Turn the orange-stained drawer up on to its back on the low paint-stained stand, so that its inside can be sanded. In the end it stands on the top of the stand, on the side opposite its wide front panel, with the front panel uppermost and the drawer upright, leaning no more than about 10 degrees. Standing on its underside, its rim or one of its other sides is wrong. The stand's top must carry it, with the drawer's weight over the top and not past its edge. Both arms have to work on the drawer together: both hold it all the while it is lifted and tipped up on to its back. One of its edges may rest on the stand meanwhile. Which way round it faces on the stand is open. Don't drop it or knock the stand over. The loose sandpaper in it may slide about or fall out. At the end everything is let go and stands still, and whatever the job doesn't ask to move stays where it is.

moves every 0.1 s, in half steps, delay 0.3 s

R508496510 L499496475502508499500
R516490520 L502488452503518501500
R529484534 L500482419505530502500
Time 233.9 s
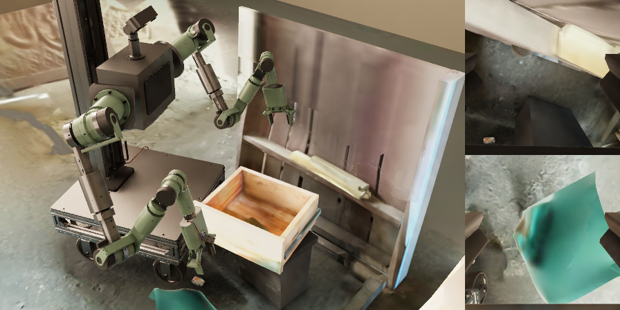C535 R481801527524597491463500407076e418782531 L559800743523597494590476464077e501782734

R538480546497500499500 L502478395504540500500
R540478551496502495500e550488514 L502478382504546500500e512480470
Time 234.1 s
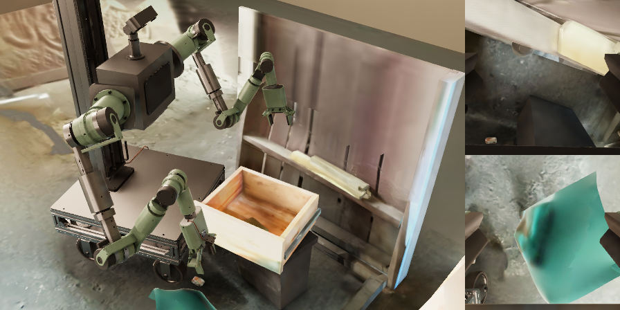C535 R482800528524597491463500407076e419781532 L559800740522597494589477461077e501782733

R540480551498504494500e543490514 L500478385507546502500e519478476
R538482552496504495500 L500482385507546502500
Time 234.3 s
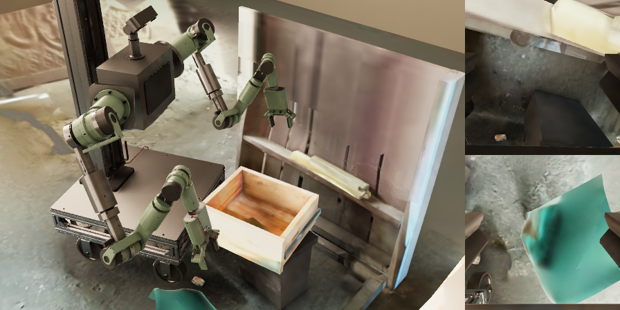C535 R485799532524597491463500407076e423781533 L559798730521598493584478450077e502780730

R539482554495504493500 L500484385507548502500
R535484555495504493500 L500484383507550502500
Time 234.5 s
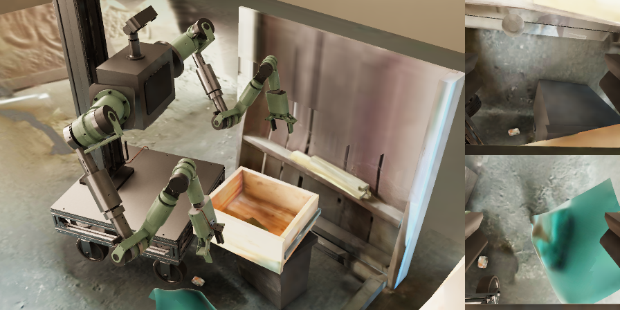C535 R489797537525596490461500408076e428780536 L559796718519598491575480436077e503778726

R534484558495506493500 L502486382507552502500e535468481
R533488560495506493500 L502490382507554502500e545466490
